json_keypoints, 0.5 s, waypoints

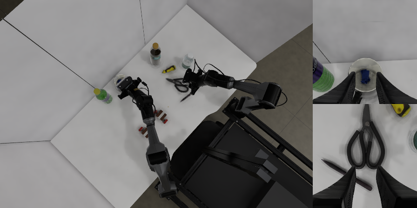R 300 -203 86, 30 13 -95, 38 -92 0, 29. L 557 57 158, 79 -3 -62, -5 -100 -2, 30. Camera 245 132 1233, 10 -10 -99, -73 -69 0
{"right": {"points": [263.7, -218.1, 199.9, 290.4, -180.2, 86.6, 309.1, -225.0, 86.4]}, "left": {"points": [462.7, 60.5, 231.5, 556.0, 31.9, 157.2, 558.4, 82.2, 158.0]}}

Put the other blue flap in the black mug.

{"done": true}
